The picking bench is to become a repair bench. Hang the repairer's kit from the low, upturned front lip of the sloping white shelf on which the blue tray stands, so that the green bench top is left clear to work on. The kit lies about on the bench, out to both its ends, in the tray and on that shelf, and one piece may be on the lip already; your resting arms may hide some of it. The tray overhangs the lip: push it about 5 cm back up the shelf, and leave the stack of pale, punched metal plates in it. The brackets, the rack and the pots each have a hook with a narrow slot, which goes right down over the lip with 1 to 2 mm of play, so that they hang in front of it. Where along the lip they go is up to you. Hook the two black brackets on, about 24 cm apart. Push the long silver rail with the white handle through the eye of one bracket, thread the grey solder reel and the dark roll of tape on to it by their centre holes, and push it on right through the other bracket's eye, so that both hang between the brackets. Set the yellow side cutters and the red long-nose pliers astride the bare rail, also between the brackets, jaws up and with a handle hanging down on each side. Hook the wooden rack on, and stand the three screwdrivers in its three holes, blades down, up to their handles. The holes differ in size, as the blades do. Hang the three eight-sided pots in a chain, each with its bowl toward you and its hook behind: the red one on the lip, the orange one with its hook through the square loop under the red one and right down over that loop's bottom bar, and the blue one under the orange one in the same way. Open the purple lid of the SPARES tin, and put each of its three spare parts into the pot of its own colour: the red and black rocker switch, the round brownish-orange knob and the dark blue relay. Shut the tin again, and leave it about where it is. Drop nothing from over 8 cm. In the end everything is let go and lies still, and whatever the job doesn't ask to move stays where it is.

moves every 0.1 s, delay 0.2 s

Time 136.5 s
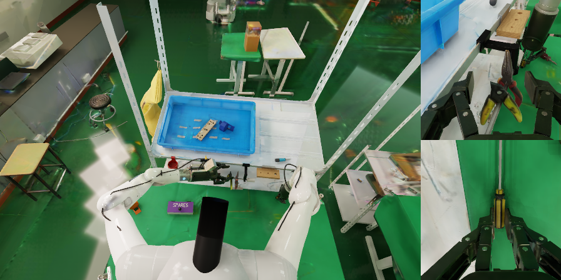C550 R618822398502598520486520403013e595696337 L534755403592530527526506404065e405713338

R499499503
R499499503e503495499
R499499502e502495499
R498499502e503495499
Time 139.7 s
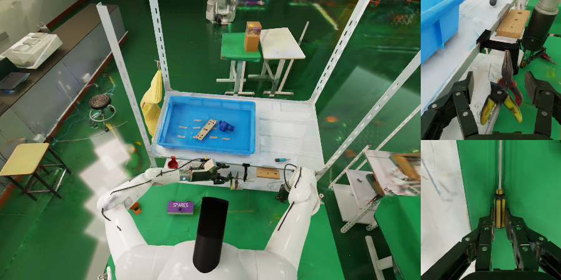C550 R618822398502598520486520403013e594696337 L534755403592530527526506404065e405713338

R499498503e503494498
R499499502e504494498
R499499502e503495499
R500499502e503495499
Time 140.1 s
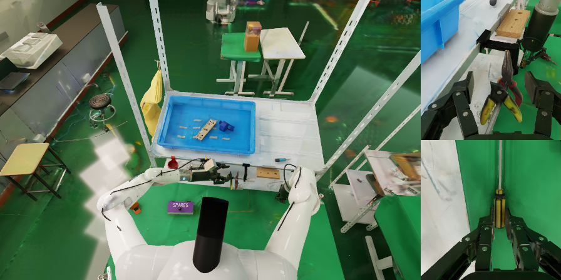C550 R618822398502598520486520403013e594696337 L534755403592530527526506404065e405713338

R500499503
R499498503e503495499
R496499502e503494499
R498499503
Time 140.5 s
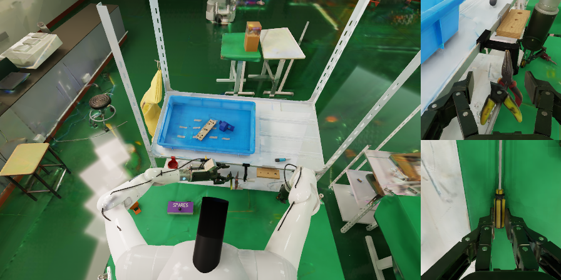C550 R618822398502598520486520403013e594696337 L534755403592530527526506404065e405713338

R501498503
R499499502e503495499
R498499502e503495499
R498499503
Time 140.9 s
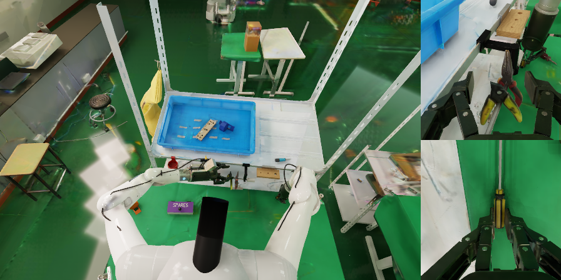C550 R618822398502598520487520403013e595696337 L534755403592530527526506404065e405713338

R499498503e503495499
R499498503e503495499
R499499503
R499499503
R499493502e505488498
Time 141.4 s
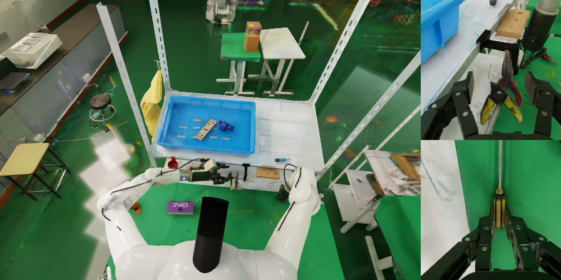C550 R618822398502598520486520403013e595694337 L534755403592530527526506404065e405713338

R499488501
R500476498501502502490
R498467495501504504490
R495456491502510511490
R489450485503515519490
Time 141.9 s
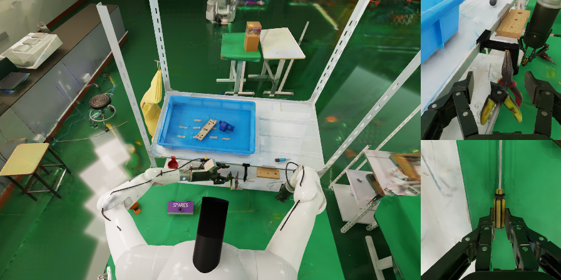C550 R617813396500598521483520404013e600687333 L534755403592530527526506404065e405713338

R486445482504519526490
R482443481505520529490
R482441481506520531490
R482440482507519532490
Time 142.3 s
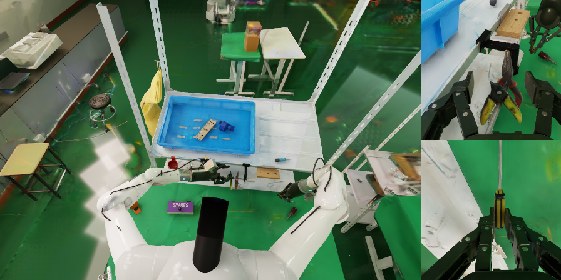C550 R611793388474592528455514412013e612680320 L534755403592530527526506404065e405713338

R483440482508516531490
R482440482509514530490
R481445490507509521490
R480451497505504511490
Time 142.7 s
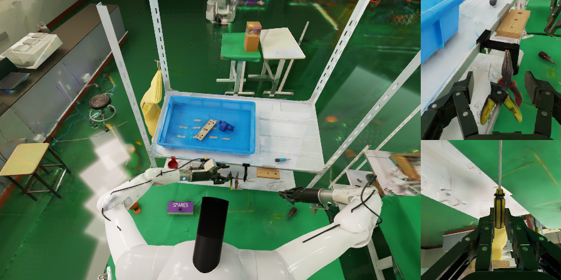C550 R602769380446570547432498426013e621681303 L534755403592530527526506404065e405713338

R474454509505497500490
R474459514504493492490
R469451518507489490490e489453502
R466446516509487491490e487457506
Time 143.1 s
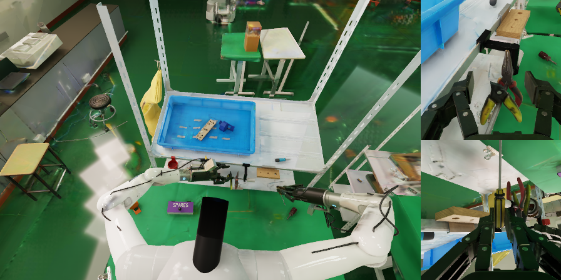C550 R592752381443565549434499425013e624674292 L534755403592530527526506404065e405713338

R467446516512488495490
R470451515513490499490
R478468516513496507490
R484479518513500513490
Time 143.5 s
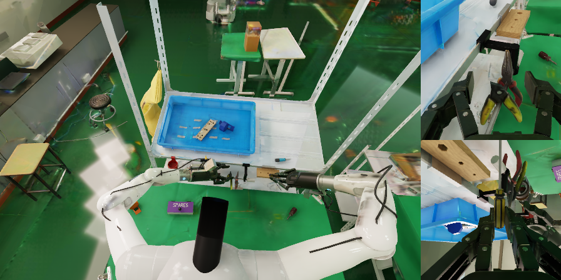C550 R580732387440563549448516416013e621664293 L534755403592530527526506404065e405713338

R496495518512506519490e513534487
R498497521512509522490
R502503520510511523490
R502501521511512523490
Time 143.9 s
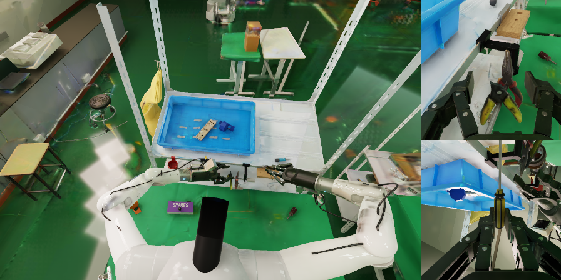C550 R575729394431538562440519422013e624673290 L534755403592530527526506404065e405713338

R503501521509512523490
R504502520508512522490
R502500515506509516490
R501501510503506511490
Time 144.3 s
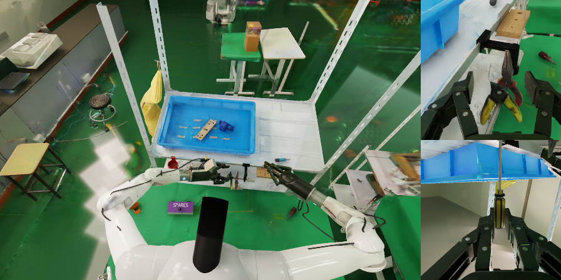C550 R575730403435506576425511435013e625686292 L534755403592530527526506404065e405713338

R501497506502503506490
R500498503
R502496502
R502497502
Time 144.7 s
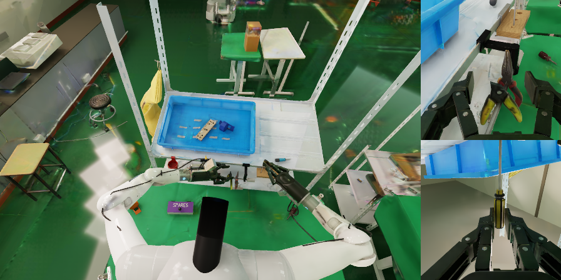C550 R575731405439498579421505439013e624693295 L534755403592530527526506404065e405713338

R502497502
R501497503
R501497503
R501497502
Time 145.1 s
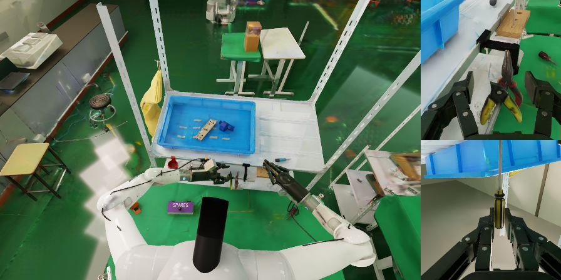C550 R575731405439498579421505439013e624693295 L534755403592530527526506404065e405713338

R502496502
R502496502
R502497502
R502497502
R502497502
R502497502
R502497502
R502497502
R501498502
R501499501
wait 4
R500500501
R500502501499500499490
R500504501
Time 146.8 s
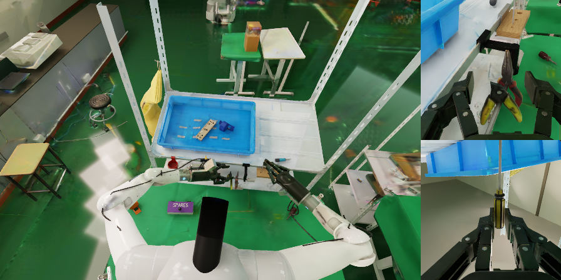C550 R575730405439498579421505439013e624693295 L534755403592530527526506404065e405713338

R500508500498500499490
R500508500
R499507500
R499508500
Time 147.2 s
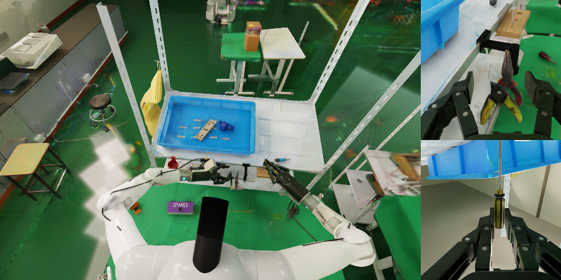C550 R576732406439499580420504440013e624693296 L534755403592530527526506404065e405713338

R500508500
R500508500
R500508500
R500509500e500507498
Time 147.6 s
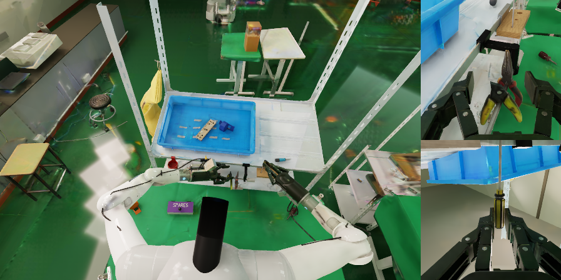C550 R575734406439500579421504439013e624695297 L534755403592530527526506404065e405713338

R500506500e501505496
R499506499
R500507499
R500509500
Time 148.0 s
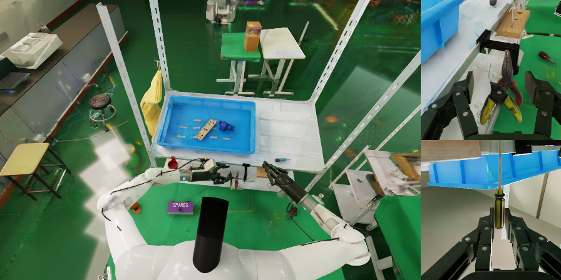C550 R575737406439500579421504439013e623697297 L534755403592530527526506404065e405713338

R499506500
R499505500
R500506500
R500508500
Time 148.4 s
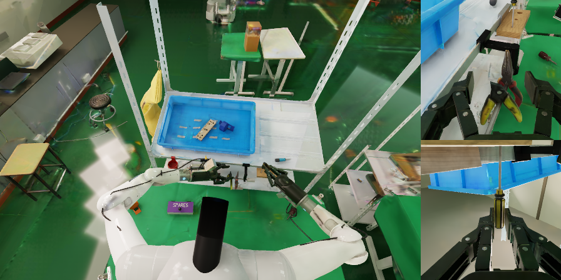C550 R576739406439500579421504439013e623699298 L534755403592530527526506404065e405713338

R500505500
R499505500
R500506500e500506497
R500507500e499508497
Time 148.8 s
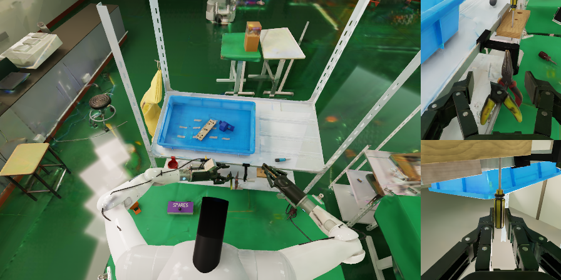C550 R576742406439500579421504439013e622702299 L534755403592530527526506404065e405713338

R499506499
R499507499
R499507500
R499508500
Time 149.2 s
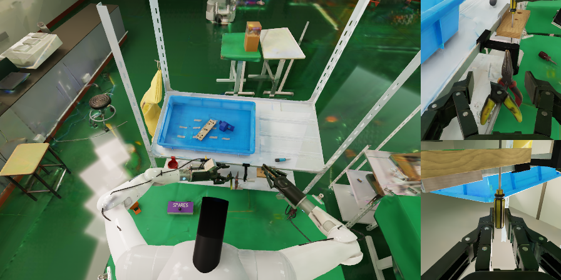C550 R576744406439500579421504439013e622704299 L534755403592530527526506404065e405713338

R500505500
R500505500
R500506500
R499507500
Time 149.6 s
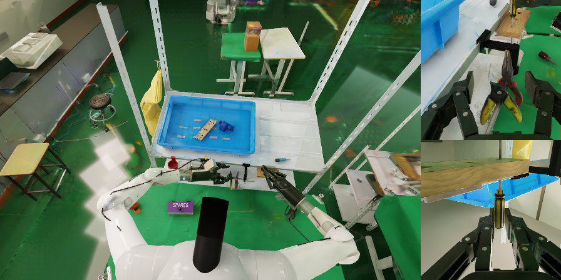C550 R576746406439500579421504439013e621707299 L534755403592530527526506404065e405713338

R499504500e500505496
R500504500e500506495
R501508499
R499509499
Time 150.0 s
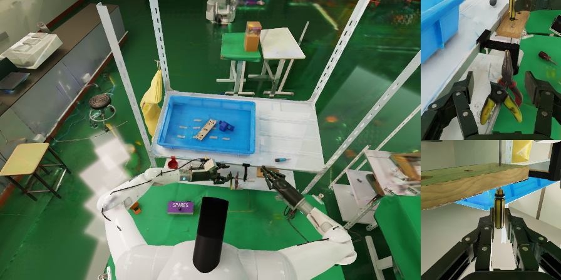C550 R576748406439499580420504439013e620710299 L534755403592530527526506404065e405713338

R499507500
R499504500
R500502500
hold
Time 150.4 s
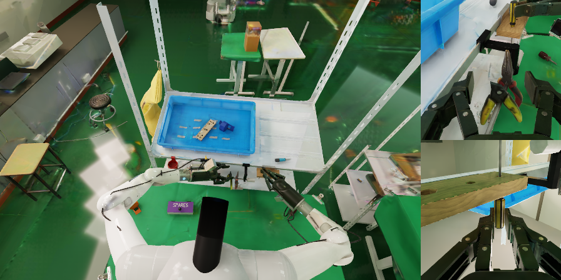C550 R576751406439500579421504439013e619712300 L534755403592530527526506404065e405713338

hold
hold
hold
R499501500500500500514
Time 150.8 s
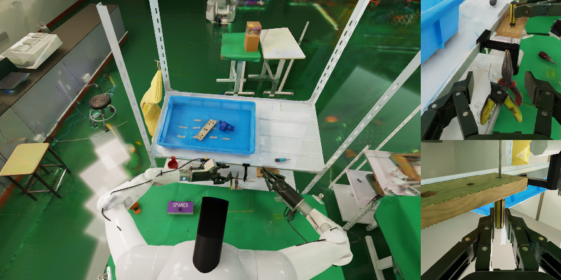C550 R576751406439500579421504439013e619713300 L534755403592530527526506404065e405713338

R499501500500500500512
R500500500500500500509
hold
hold
hold
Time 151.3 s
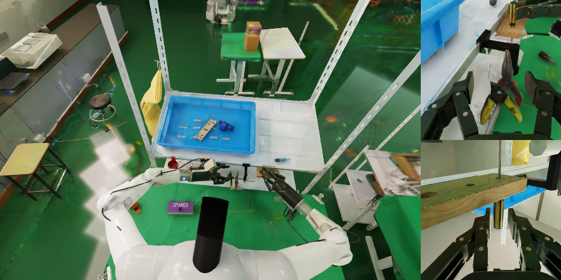C550 R576751406439500579421504439023e619712299 L534755403592530527526506404065e405713338

hold
R502497498
R504494495
R508487489
R511482484
R513481484503499492509
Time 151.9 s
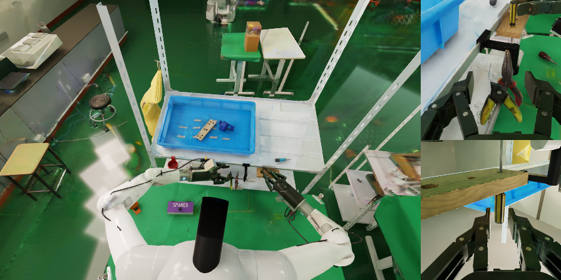C550 R577748404439499579421504439023e620709297 L534755403592530527526506404065e405713338

R512484485505498485509
R510491491510495475515
R508497495513493467511e506477490
R507500499515491463508e505478492
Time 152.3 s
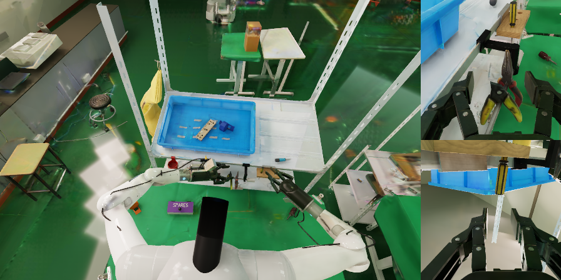C550 R582741399437506577426526438034e624699292 L534755403592530527526506404065e405713338

R508500499516489461500
R507501500517487461500
R508500500517486462500
R508500500516484463500
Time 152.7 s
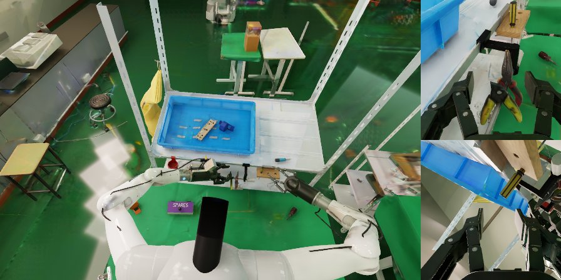C550 R585741399434526570465572440042e626690290 L534755403592530527526506404065e405713338

R508500500516483463500
R506500500515481464500
R506500500515480465500
R506499500514478465500
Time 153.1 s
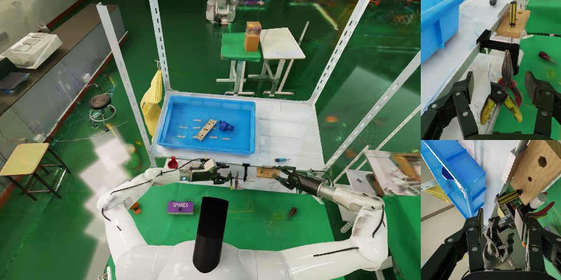C550 R589740399438547562523587457042e625682292 L534755403592530527526506404065e405713338

R506500500513476465500
R506500504513475466500
R507501507512475467500e490482518
R508500510512475467500
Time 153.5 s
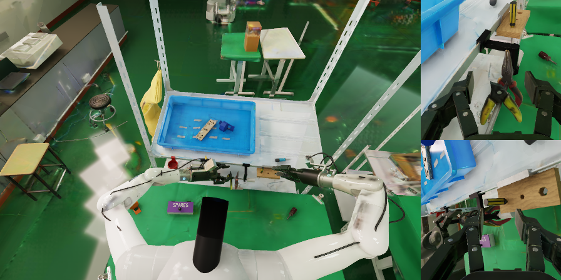C550 R591739400447566554573567490042e622674298 L534755403592530527526506404065e405713338

R507499513512474467500
R508500514510473468500
R508500514508472468500
R508500514507471468500
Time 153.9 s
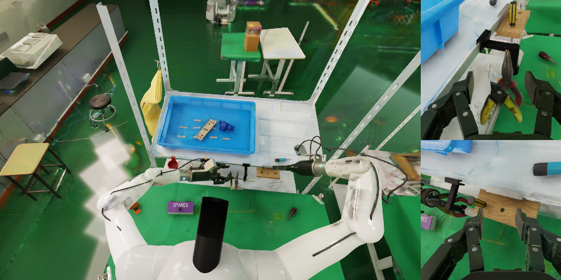C550 R594738405463580548592524531042e617666307 L534755403592530527526506404065e405713338

R507500514506470468500
R508500514505470469500
R508499514504470469500
R509499514502469470500
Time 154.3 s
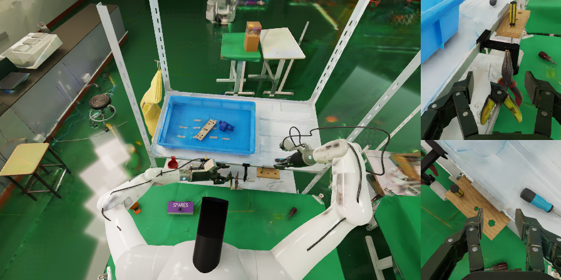C550 R595738411482589542570481569042e608659316 L534755403592530527526506404065e405713338

R508499514500468470500
R508500513499471471500
R507500512498472473500
R506499510498479480500
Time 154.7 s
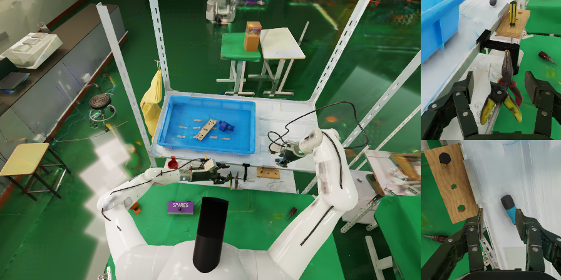C550 R598738416503592539519461590042e599654324 L534755403592530527526506404065e405713338

R505500507499486486500
R505500503499494493500
R503500501e496495500
R502501500e499496498
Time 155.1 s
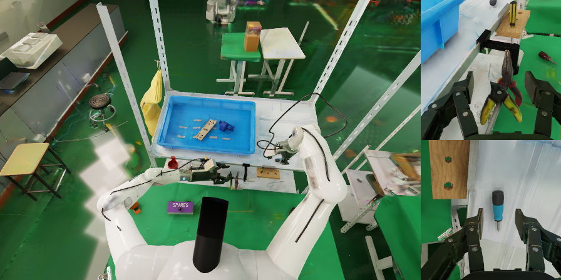C550 R599738419513591539490462592042e594652328 L534755403592530527526506404065e405713338

hold
hold
hold
R504502501501500498500
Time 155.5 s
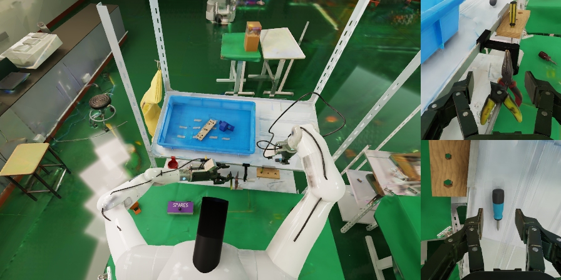C550 R599738419514591538490463592042e593651328 L534755403592530527526506404065e405713338

R508504503501501496500
R513510505501502495500
R514515507500502495500
R510518507500501496500
R506516507
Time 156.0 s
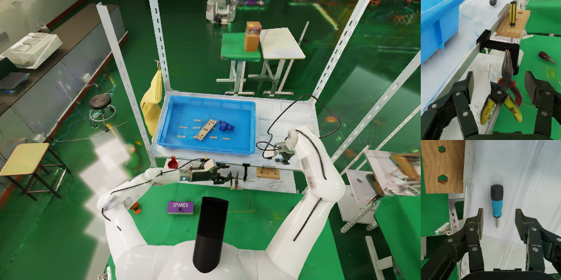C550 R603742421520590539490463592042e593652328 L534755403592530527526506404065e405713338

R503512505
R503510504
R503508503
R503508503
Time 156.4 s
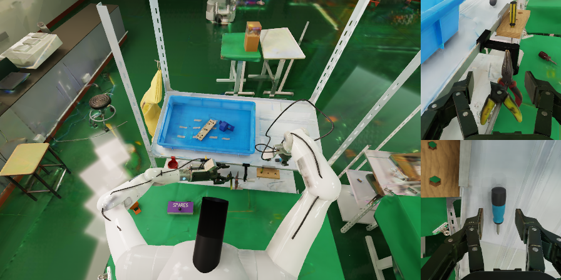C550 R604747423521590539490462592042e593655330 L534755403592530527526506404065e405713338

R503507503
R503506502
R502506502
R503506503
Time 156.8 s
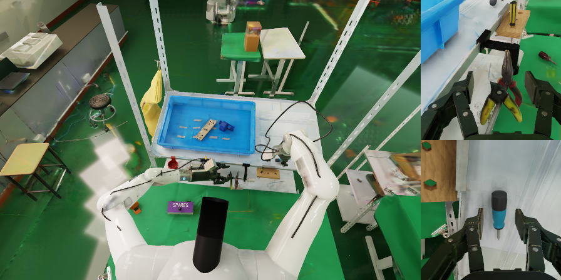C550 R604750424521590539490462592042e593657331 L534755403592530527526506404065e405713338

R503504502
R502502501500500500460
R501501500500500500460
R501500500500500500470
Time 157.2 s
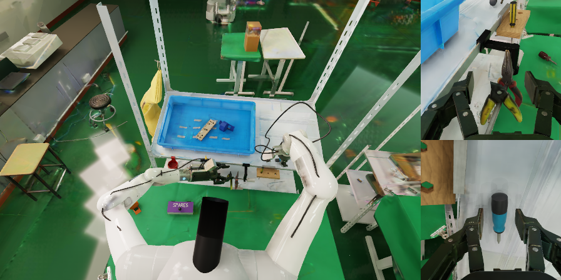C550 R605751425521590539490462592030e592658332 L534755403592530527526506404065e405713338

R501500500500500500481
R501500500500500500481
R501500500500500500481
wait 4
R500495497
R500490495
R497481493500501502490
